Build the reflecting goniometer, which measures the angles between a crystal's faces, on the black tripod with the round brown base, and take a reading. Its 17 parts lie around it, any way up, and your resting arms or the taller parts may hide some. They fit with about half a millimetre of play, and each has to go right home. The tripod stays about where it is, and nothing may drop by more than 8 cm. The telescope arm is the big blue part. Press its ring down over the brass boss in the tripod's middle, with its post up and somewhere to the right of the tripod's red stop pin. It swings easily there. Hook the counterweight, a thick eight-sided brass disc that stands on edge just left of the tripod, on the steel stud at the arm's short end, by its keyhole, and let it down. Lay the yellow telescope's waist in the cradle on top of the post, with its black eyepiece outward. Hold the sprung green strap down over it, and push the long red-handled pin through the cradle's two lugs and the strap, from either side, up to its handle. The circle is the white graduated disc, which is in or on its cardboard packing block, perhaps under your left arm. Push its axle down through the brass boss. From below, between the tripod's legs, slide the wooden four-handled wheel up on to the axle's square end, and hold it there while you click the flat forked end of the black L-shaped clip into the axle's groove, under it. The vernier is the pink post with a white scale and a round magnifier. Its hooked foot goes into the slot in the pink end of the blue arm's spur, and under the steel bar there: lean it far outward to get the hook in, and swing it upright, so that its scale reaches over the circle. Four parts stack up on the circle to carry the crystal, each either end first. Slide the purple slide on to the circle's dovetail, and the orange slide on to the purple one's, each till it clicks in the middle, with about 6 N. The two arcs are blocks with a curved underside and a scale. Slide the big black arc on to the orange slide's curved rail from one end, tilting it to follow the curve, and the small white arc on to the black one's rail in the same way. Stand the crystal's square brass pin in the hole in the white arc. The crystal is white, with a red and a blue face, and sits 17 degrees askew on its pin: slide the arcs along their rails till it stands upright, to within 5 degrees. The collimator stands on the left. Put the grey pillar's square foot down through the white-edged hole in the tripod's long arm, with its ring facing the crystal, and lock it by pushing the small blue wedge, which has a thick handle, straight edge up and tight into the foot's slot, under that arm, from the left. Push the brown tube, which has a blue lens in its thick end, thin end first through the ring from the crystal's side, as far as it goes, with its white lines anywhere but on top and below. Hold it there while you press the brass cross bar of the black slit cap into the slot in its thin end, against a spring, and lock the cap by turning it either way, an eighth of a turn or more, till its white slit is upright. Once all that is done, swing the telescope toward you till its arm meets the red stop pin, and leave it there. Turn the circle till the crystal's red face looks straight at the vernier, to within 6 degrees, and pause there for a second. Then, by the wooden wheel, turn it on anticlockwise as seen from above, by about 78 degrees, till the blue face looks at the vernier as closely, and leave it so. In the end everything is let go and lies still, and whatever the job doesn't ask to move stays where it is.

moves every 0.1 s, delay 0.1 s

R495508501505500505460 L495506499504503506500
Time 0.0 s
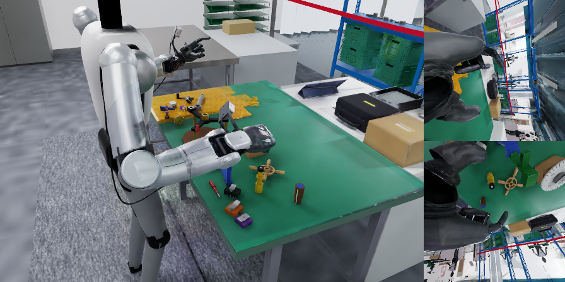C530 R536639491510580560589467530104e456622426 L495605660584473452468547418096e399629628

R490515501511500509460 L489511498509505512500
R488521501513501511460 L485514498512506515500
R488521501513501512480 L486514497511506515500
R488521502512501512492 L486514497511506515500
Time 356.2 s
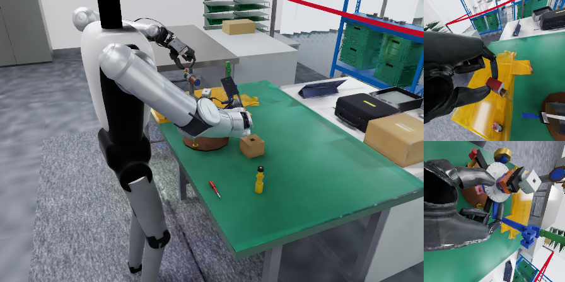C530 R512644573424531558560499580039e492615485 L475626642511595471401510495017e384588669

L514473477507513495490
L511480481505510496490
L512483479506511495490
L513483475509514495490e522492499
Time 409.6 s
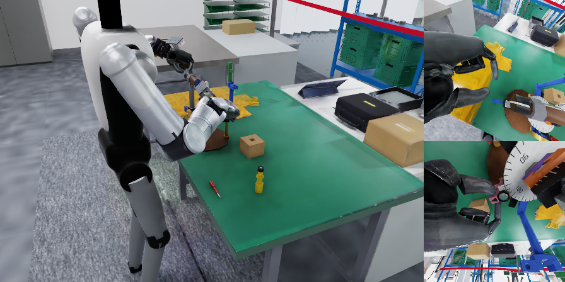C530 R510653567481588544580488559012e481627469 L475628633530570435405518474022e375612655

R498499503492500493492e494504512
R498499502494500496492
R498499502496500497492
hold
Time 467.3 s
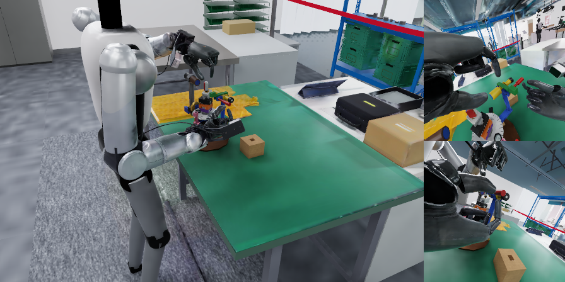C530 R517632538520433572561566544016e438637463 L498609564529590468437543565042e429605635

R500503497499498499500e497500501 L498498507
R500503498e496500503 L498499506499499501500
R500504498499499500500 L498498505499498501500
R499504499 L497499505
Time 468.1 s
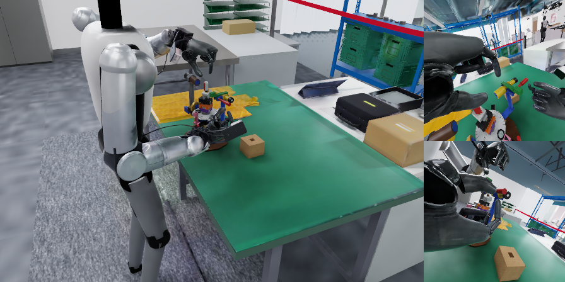C530 R517633537516434574561565545016e438637462 L497607567528590466434543561042e427606637

R500502500
R499502500
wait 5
R501505499497494497533 L496493512497496502500
R501508497495489495533 L492486524493492504500
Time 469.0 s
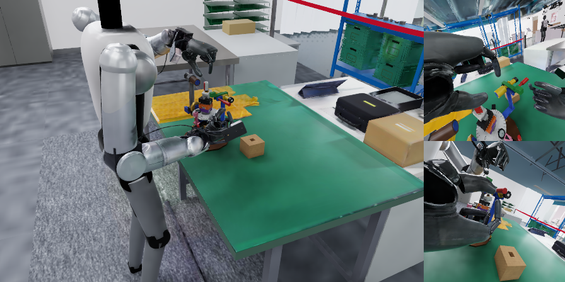C530 R516634537514435574560565546023e439637461 L497607569527590466433543560042e426606637

R504508495495490494518 L492484528493491504500
R505507501495490494500 L491485528493491505500
R505507507494488494500 L490483529492491505500
R506505507495489494500 L491485527493491504500
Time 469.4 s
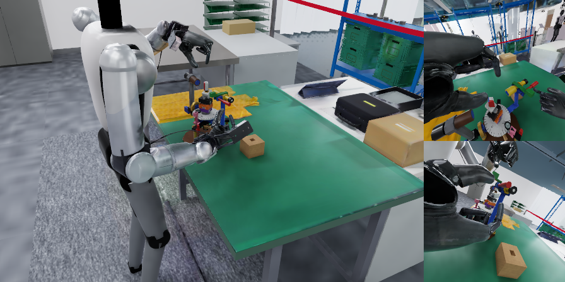C530 R517637537497440580558564551045e447637457 L493600579525588460423543547042e421607642

R507505508495489494500e524498503 L491489529493491505500
R507506510494488493500e527496505 L489491532492490506500
R507504508496490494500 L492494527493491504500
R507504508495490494500 L491502526493491504500
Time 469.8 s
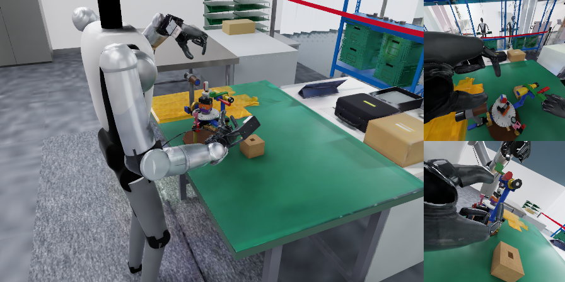C530 R519640540477447582554563556045e458635458 L489595592525585453414541530042e413608647

R506506511494488494500 L489508530492490506500
R507504509495490494500 L491509528493491505500e474498516
R507503508496491495500 L492515524494492504500e473498516
R506505509496490495500e530488505 L491522525494493505500
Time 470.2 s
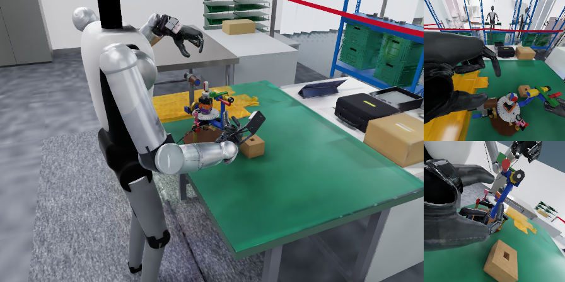C530 R521642543463455581550563559045e467633460 L486598602526582448409539516042e405610651

R507505510495489494500e533486506 L490526526493492506500
R506504510494489493500 L491525527493491505500
R505502512495489493500 L491527526493491505500
R503502514496489494500 L491528527493491506500e471497508
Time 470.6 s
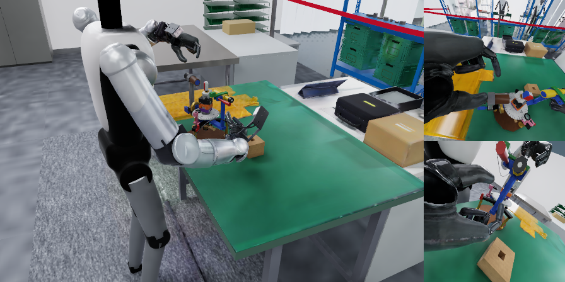C530 R523645547447464577546564562045e478628463 L482607612526578443406533502042e393611654

R502500510498494497500 L495518516496495504500e482493509
R497497511499497499500e509494502 L494518517496495504500
R492496513499498499500e505496499 L493521521494494504500
R491495513499497498500 L492525525494492505500
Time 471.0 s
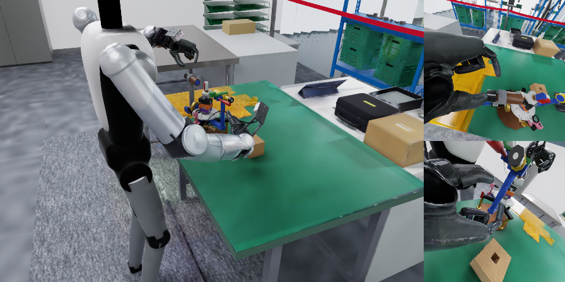C530 R522645551440468573543564563045e483625467 L479614620527575440404528492042e385610657

R494496509 L494517516496494503500
R494497508 L495514513496496502500
R494496508 L496513513496496502500
R493497508 L496513513497495503500e491494504
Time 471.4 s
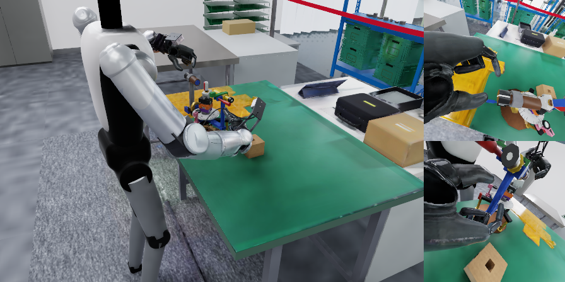C530 R520644555438470572543564564045e483625468 L477621626528572437404523483042e379610657

R494498506 L497510510498496502500e493493505
R495498505e503498497 L497509508498498502500
R496498504e504497496 L498507507
R498498503 L498506506499498501500
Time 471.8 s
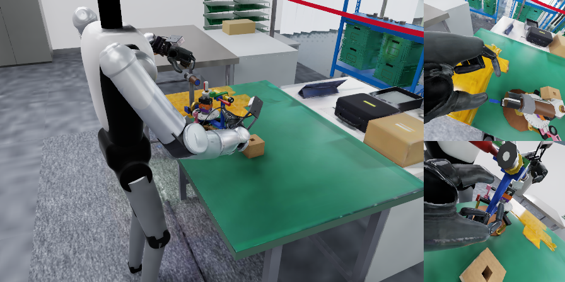C530 R518643557438469572543564564045e483625468 L476625630529571436404520478042e377609658

R499498503 L499505505
R499498503 L499505504499498501500
R498497503 L499504504
R498497503 L499504505499498501500
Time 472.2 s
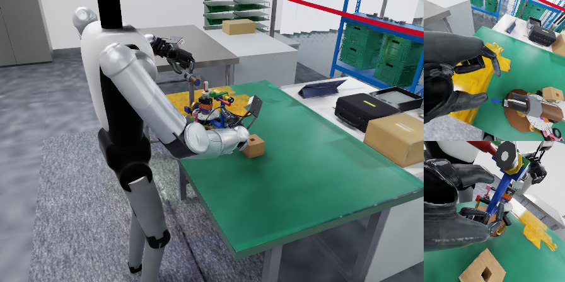C530 R517643557438470572543564564045e483625467 L475627632530570435405518476042e376609658

R498499503 L499503504
R498500502 L500502503
R499500502
R499499501
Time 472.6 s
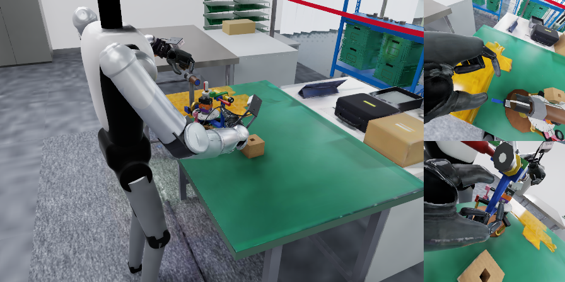C530 R517643558438470572543564564045e483625467 L475628633530570435405517475042e375609658

hold
hold
hold
hold
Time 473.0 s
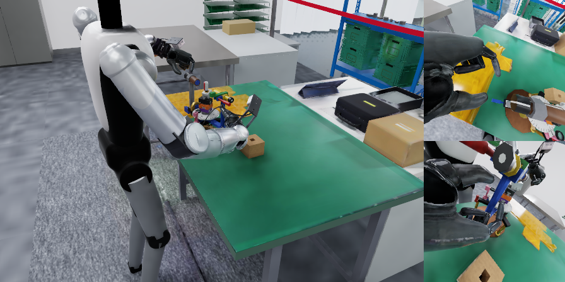C530 R517642558438469572543564564045e483625467 L475628633530570435405517475042e375609658

R497500499
R494500497
R494501497
R496501497
R493500494
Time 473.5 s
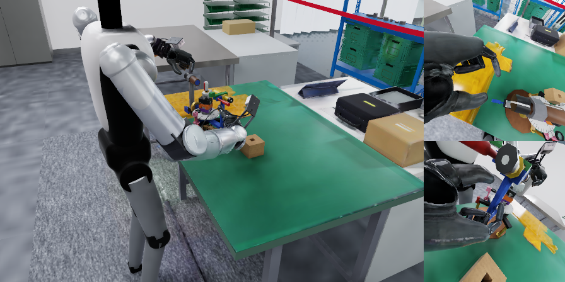C530 R515642557438469572543564564045e482626465 L475628633530570435405517475042e375609658

R490500490
R488501488
R488501488
R487501490
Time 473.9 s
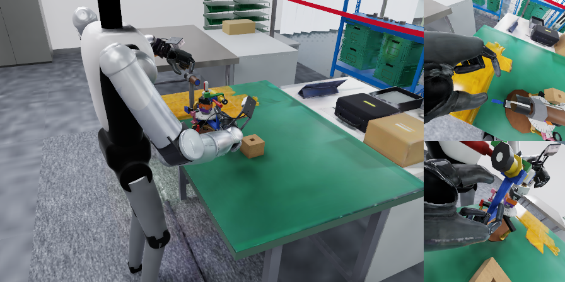C530 R511642554438469572543564564045e479627460 L475628633530570435405517475042e375609658

R486501491
R485500492e495500484
R485500492e495499484
R484501493
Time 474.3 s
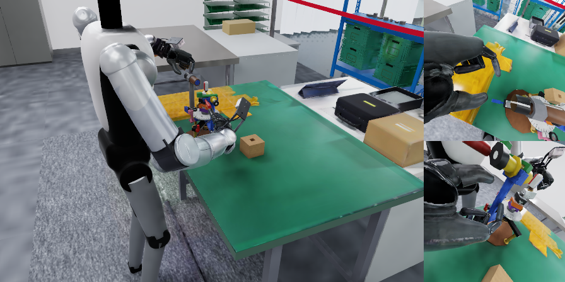C530 R505642551438469572543564564045e476628454 L475628633530570435405517475042e375609658

R485501495
R490501497
R492501498
R492500498
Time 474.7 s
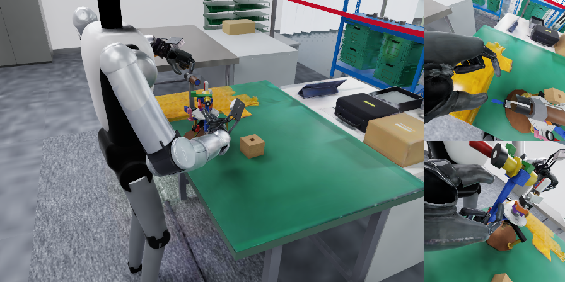C530 R500642549438469572543564564045e474628451 L475628633530570435405517475042e375609658

R491500499
R493500499
R495501499
R495501499
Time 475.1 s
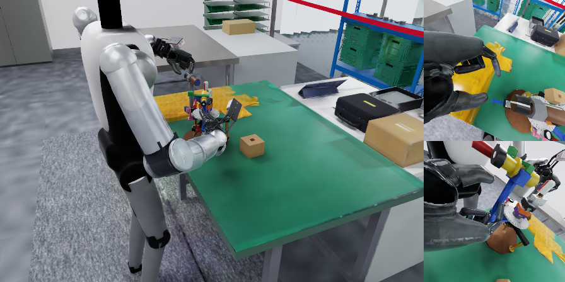C530 R497642548438469572543564564045e472628449 L475628633530570435405517475042e375609658

R495500500
R494500500
R496500500
R497500500
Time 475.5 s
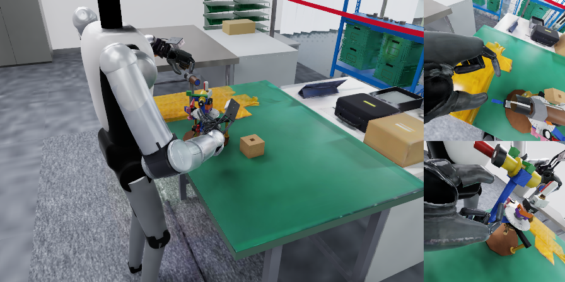C530 R495643548438469572543564564045e471628449 L475628633530570435405517475042e375609658

hold
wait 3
R499500500
R498500500
R498500500
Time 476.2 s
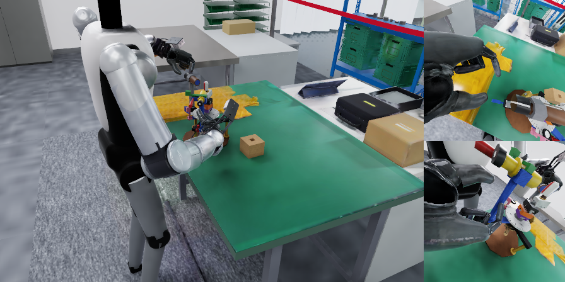C530 R495643548438469572543564564045e471628448 L475628633530570435405517475042e375609658

R498500500
R498500500
R498500500
hold
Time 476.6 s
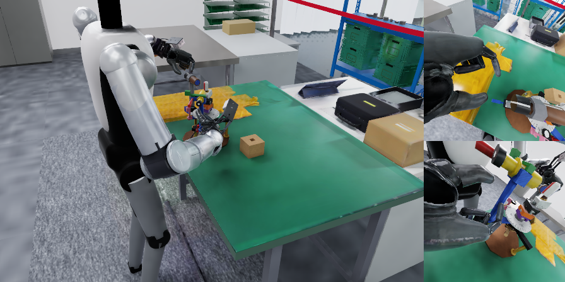C530 R494643548438469572543564564045e471628448 L475628633530570435405517475042e375609658

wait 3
R505502495
R511503491
R520506485496501497500
R525507482494501495500
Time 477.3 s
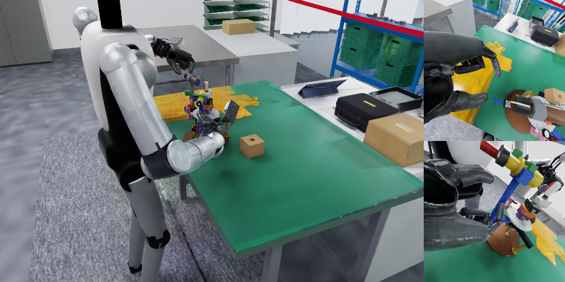C530 R496643546437470572543564564045e472628447 L475628633530570435405517475042e375609658

R527515489490501492500
R526521498486501489500
R521523511485501488500
R517524519486501489500
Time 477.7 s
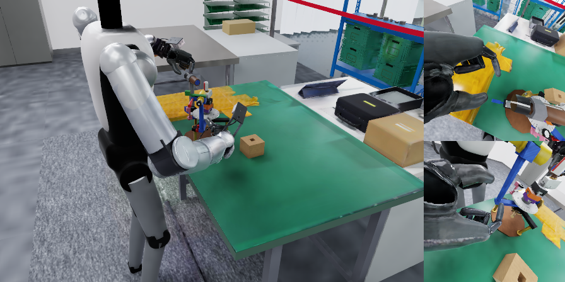C530 R505651543435491576552568552045e477625447 L475628633530570435405517475042e375609658

R509514516492501493500
R509515516492501493500
R511523519488501490500
R508515516491500493500e512496517
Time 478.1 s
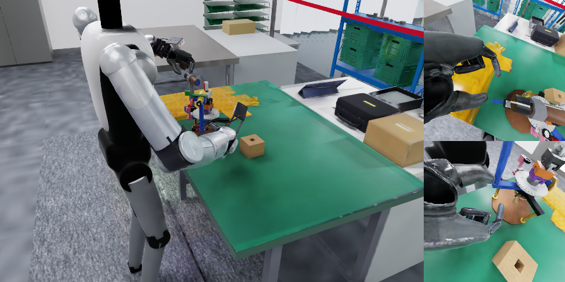C530 R510660549436511576561568541045e480625454 L475628633530570435405517475042e375609658

R509514517492500493500e513495518
R513522519488501490500
R509514517491501493500
R500510518495500496500
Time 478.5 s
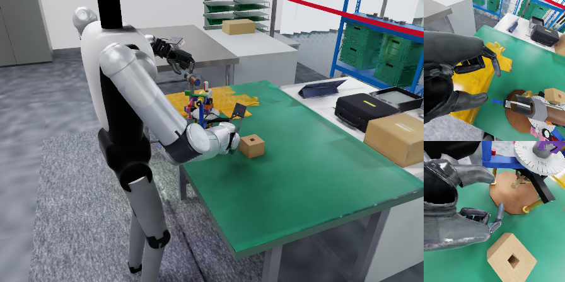C530 R513668556439530574569566530045e484624462 L475628633530570435405517475042e375609658

R498514519495500496500
R496510516497500497500
R495505513
R493505511
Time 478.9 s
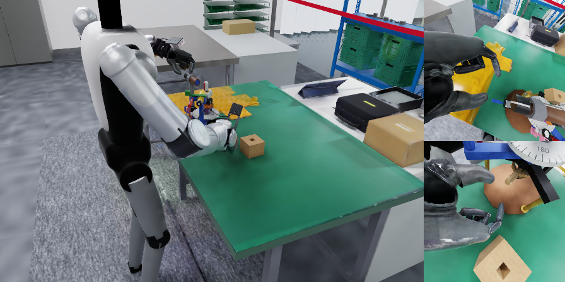C530 R512672562441537572572564526046e484624469 L475628633530570435405517475042e375609658

R491505512
R495503507
R497503506e503498505
R497503506e503497505
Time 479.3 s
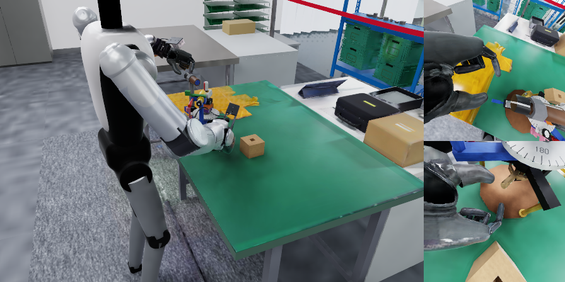C530 R509674565441537572572564527046e483625472 L475628633530570435405517475042e375609658

R497502506
R498501505
R498501505
R498501505
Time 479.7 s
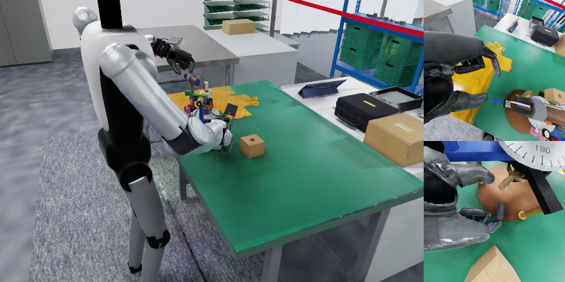C530 R508675567441537571572564527046e483625474 L475628633530570435405517475042e375609658

R498501505
R499502504
R500501502
hold
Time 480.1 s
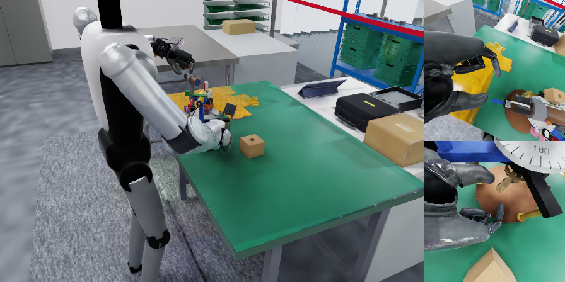C530 R507676569441537571572564527046e483625475 L475628633530570435405517475042e375609658

hold
hold
R502500502
R504500502
R504499503
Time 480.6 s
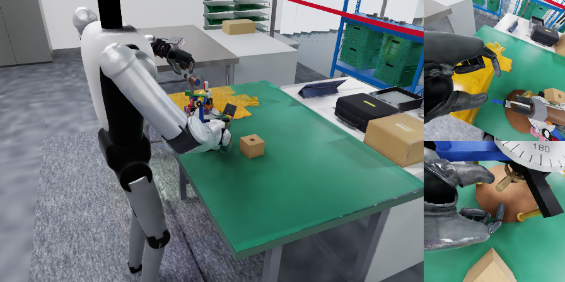C530 R507676569441537572572564526046e483625476 L475628633530570435405517475042e375609658

R504499503
R504499502500503500500
R505499501500506500500
R503499501500507501500
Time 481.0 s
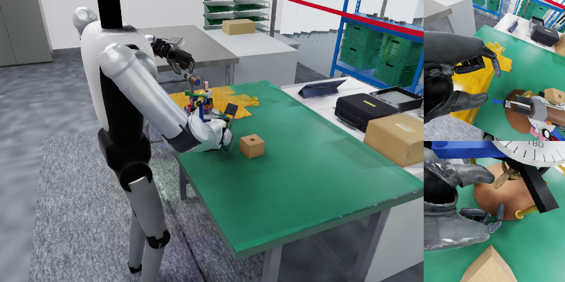C530 R509676569443538573573564524046e483625477 L475628633530570435405517475042e375609658

R503500500500506501500
R502500500500505501500
R502499501500505500500
hold
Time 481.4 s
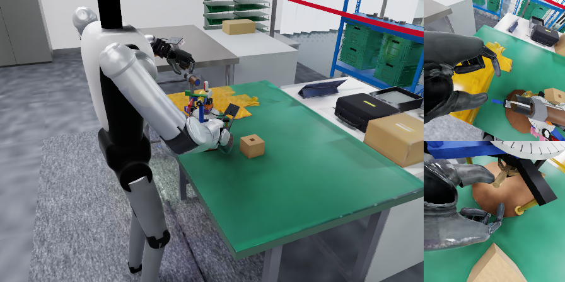C530 R510676569450538578575564517046e481626476 L475628633530570435405517475042e375609658

hold
hold
hold
R501500500501502500500
R502500500501504500500
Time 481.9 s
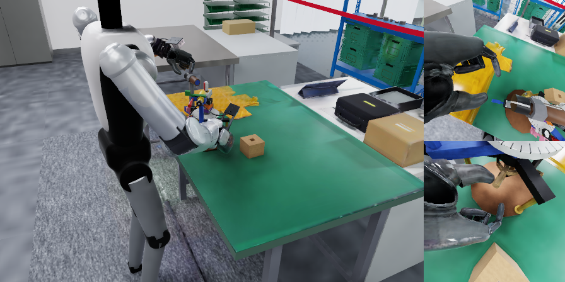C530 R510676570451537579575564516046e481626476 L475628633530570435405517475042e375609658

R502500500500504500500
R502500501500504500500
hold
hold
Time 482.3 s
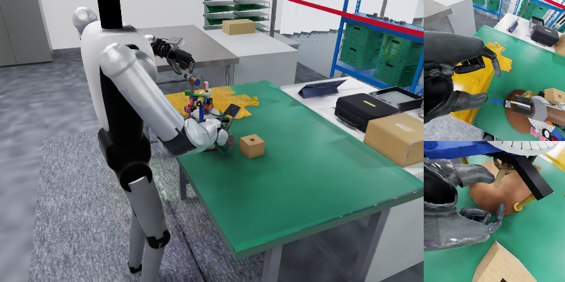C530 R511676570455537581576564512046e480627476 L475628633530570435405517475042e375609658

hold
hold
hold
hold
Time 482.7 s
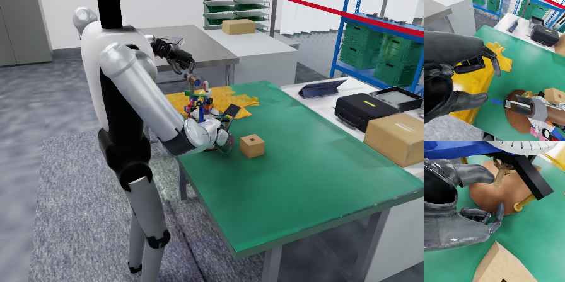C530 R511676570456537582576564512046e479627476 L475628633530570435405517475042e375609658

hold
hold
hold
hold
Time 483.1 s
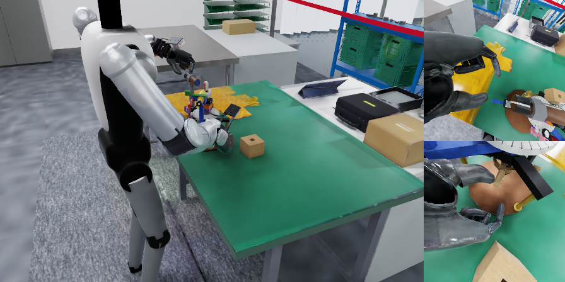C530 R511676570456537582576564512046e479627476 L475628633530570435405517475042e375609658

hold
hold
hold
hold
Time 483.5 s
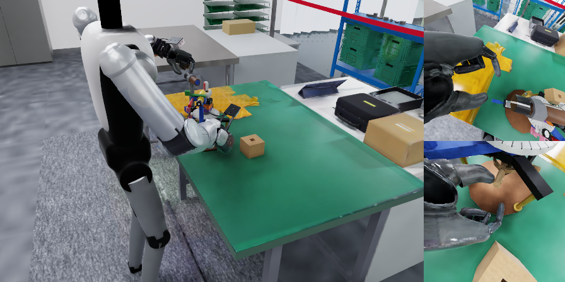C530 R511676570456537582576564512046e479627476 L475628633530570435405517475042e375609658

hold
hold
hold
L489507491499499498540
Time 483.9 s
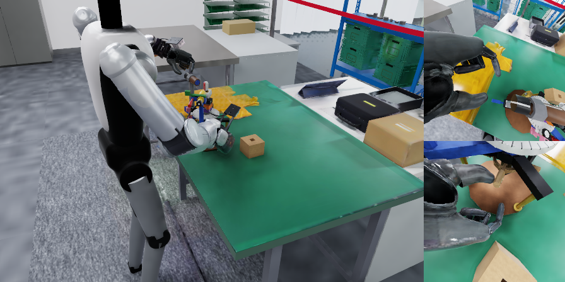C530 R511676570456537582576564512046e479627476 L475628633530570435405517475042e374609657

L479514483498498497540
L474519480498499498530
R502500501 L475520480498499497512
R503500502500501500500 L475520479498498497506
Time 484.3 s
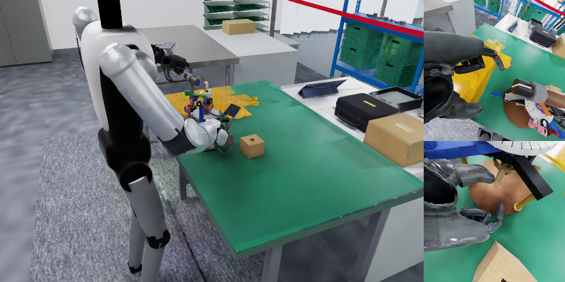C530 R511676570456537582576564512046e479627476 L468632627535567435407522472084e367610655

R504500502500502500500 L476520479498498498500
R505500503 L482522477498498498500
R506500503 L487525474498498497500
R505499503 L491523475498499497500
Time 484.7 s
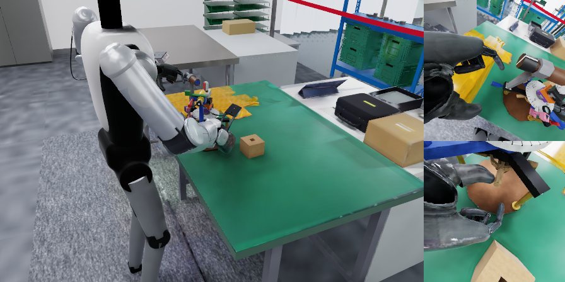C530 R513676571457537582576564511046e479627478 L460641617542563435409527468086e359614649

R505499503500503500500 L496525476498499498500
R505499503500507501500 L501526475498498497500
R503500502500507501500 L502523477498499498500
R501500502500507501500 L504523477498499498500
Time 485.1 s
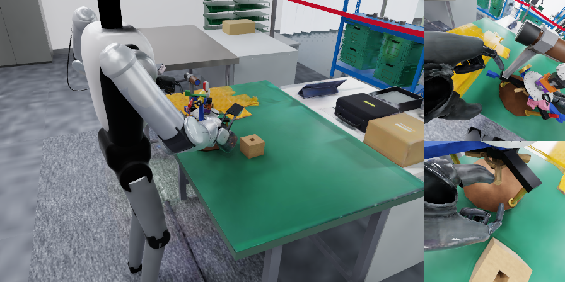C530 R515675572462537585577564506046e479627479 L460650609545561435411530466086e359620642

R502500503500509500500 L507524477498498497500
R501500503500509500500 L507522477498499498500
R500500503500505500500 L506518482498499499500
R500500503500502500500 L506515486499499498500
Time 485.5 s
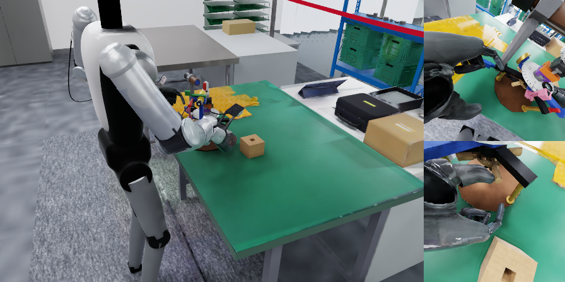C530 R516676573472537589577564497046e476628480 L462658601548558434412532464086e361626633

R501500502 L505513487
R502500502500502500500 L504510489499499499500
R502500502 L503508492
L502507493
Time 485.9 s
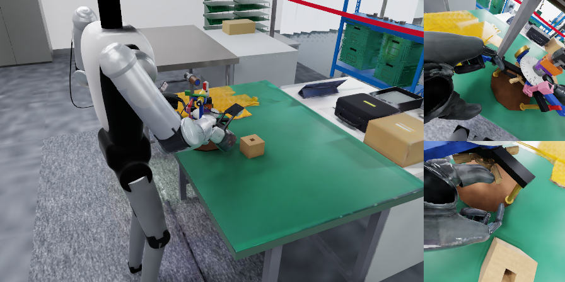C530 R516676574475537589577564495046e476628482 L464664596551556434414534462086e364629628

L502506494
L501503497
R502500502
R503500504
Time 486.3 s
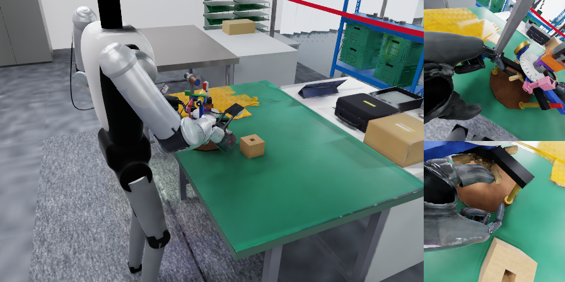C530 R516676574475537589577564495046e476628482 L465665594550556434414533462087e365630626

R503499505
R502499504
R501499503e496501505
R501500504e495501506
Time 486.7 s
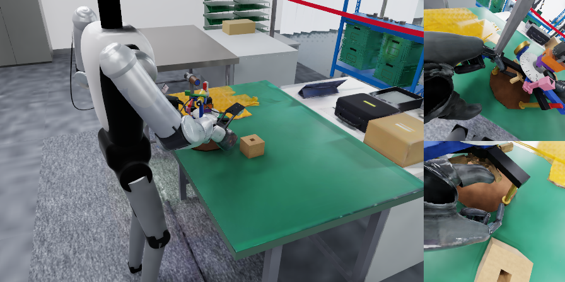C530 R518675575475538589577563495046e476628484 L465665594550556434414534462087e365630626

R499501502
hold
hold
hold
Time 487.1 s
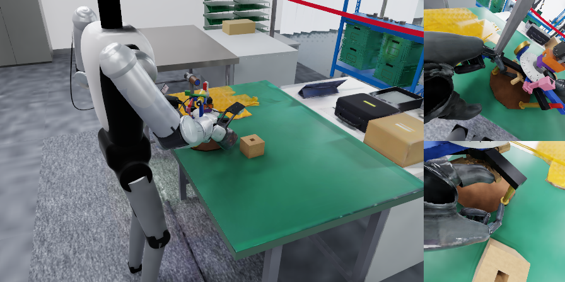C530 R518675576475537589577564495046e475628485 L465665594550556434414534462087e365631626

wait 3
R501497496 L504504495
R502492493 L507508490
R504488488 L510508486
R505485485 L510508487
R507482481 L510508487
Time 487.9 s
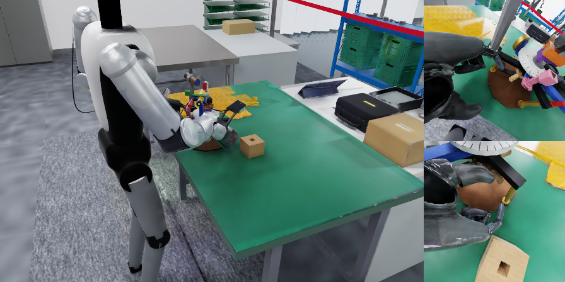C530 R518671572474537589577564495046e476628479 L467669590550556434414534462087e369632623

R507479479 L510508487
R508479474500498494500 L509506489
R509480470499495490500 L507504492
R507486474498495492500 L504502495
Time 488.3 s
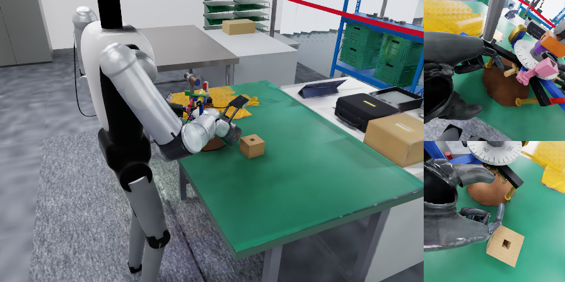C530 R521662563474539588581559498046e479627468 L470672587550556434414533462087e372634620

R507486474498494491500 L502500496
R507484471498493488500 L501499497
R508487474499495489500 L501499498
R507487475499494490500 L500500498
